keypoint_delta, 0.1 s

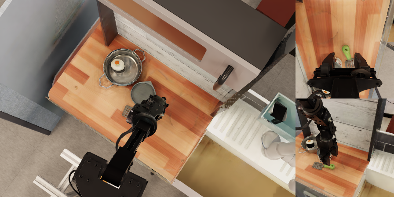R 12 1000 112, 0 100 1, -56 1 -83, 42. Camera 1064, 0 99 16, 100 0 0

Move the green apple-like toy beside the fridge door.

R489516501503501490501500502
